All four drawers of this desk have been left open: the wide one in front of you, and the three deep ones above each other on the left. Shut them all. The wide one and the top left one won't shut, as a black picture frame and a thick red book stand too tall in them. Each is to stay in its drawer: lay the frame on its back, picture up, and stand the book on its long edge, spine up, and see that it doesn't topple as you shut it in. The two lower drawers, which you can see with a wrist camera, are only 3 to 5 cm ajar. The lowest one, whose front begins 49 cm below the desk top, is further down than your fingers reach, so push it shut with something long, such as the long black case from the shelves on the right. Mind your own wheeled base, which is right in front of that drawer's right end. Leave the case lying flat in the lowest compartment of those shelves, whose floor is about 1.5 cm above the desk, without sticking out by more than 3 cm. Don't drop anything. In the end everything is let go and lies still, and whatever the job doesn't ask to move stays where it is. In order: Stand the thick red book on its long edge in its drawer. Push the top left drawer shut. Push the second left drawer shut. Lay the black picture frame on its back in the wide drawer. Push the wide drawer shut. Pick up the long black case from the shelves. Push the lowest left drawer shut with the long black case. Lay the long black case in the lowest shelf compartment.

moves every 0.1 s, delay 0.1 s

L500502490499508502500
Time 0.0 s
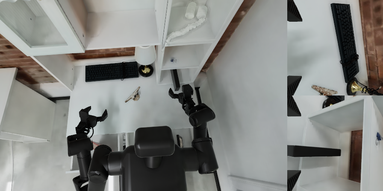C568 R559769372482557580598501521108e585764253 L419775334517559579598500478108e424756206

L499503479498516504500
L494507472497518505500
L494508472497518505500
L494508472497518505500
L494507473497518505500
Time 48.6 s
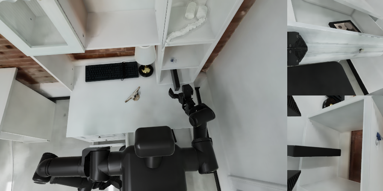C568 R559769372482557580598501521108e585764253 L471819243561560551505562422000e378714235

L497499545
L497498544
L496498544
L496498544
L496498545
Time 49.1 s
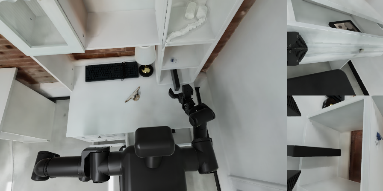C568 R559769372482557580598501521108e585764253 L470819261561560551505562422000e377711237

L497498545
L496498544
L496498541
L497498536
L498498530
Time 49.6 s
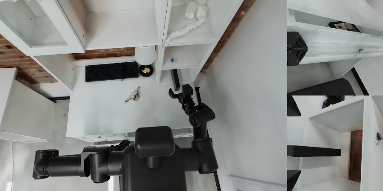C568 R559769372482557580598501521108e585764253 L469819279561560552505562422000e377711240

L498499519
L498499515
L499500514
L499499516
L498499516
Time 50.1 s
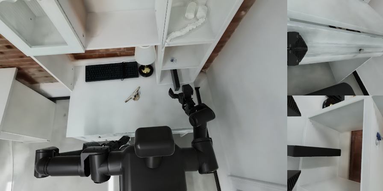C568 R559769372482557580598501521108e585764253 L468819287561560552505563422000e377712242

L498499513
L498499512
L498499511
L499499512
L499499511
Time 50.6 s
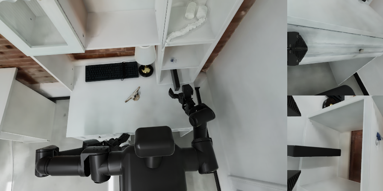C568 R559769372482557580598501521108e585764253 L468819291561559552505563422000e377712242

L499499508
L498498507
L498498507
L498498508
L498498508
L498498507
L498498507
L498498508
R501503512502501500500 L499493496
R502506524505503501500 L500488485
R502510528505503501492 L501487475
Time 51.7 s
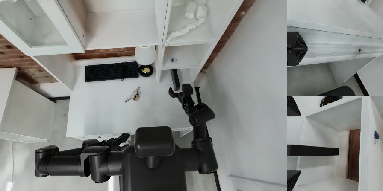C568 R559769375483555582598501520108e586764253 L468817290561559553505564423000e377711242

R501512527504503500492e511496505 L503489470
R501508516502502500493e512496505 L502494481
R501506515502501500492 L501498492
R501504518504502500495
R501506518503502500500
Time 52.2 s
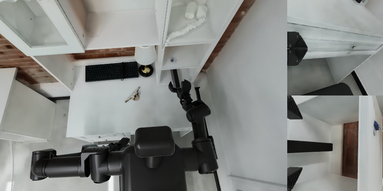C568 R561772386487549586599500515098e590763255 L469814282561559553505564423000e376707239

R499504510
R500502509502501500495
R500501510502501500495e508497505
R500504509501501500500e509496505
R501502509
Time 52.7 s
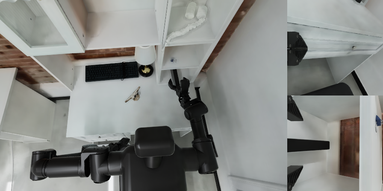C568 R561774392489546588599500513093e590762257 L468814282561559553505564423000e376707239

R500502507501500500500
R500501507502500500500
R501502507
R500502506501501500500
R501500504
